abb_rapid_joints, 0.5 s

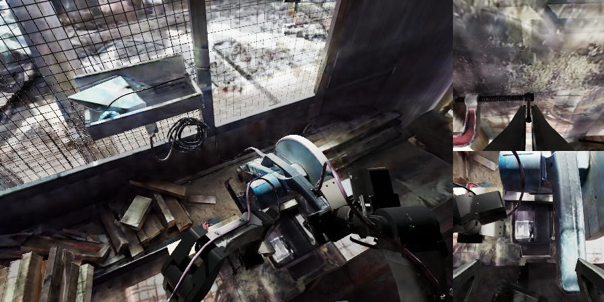R joints 0 61 92 -89 -11 -17, 198 -197 346, 53 19 -82, 34 -94 0, 89. L joints -50 111 79 -69 -3 21, 205 1 65, -9 19 -98, -95 -32 2, 5. Camera -90 59 908, 70 -4 -71, -9 -100 -3
T_ROB_R: MoveAbsJ [0.0,60.8,92.2,-88.6,-11.2,-16.5], vmax, fine, tool0;
T_ROB_R: g_MoveTo 89.1;
T_ROB_L: MoveAbsJ [-50.1,111.3,78.8,-68.9,-3.2,21.2], vmax, fine, tool0;
T_ROB_L: g_MoveTo 4.7;

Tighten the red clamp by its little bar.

T_ROB_R: g_MoveTo 89.6;
T_ROB_L: MoveAbsJ [-50.1,112.4,78.5,-66.6,-3.6,19.5], vmax, fine, tool0;
T_ROB_L: g_MoveTo 2.0;
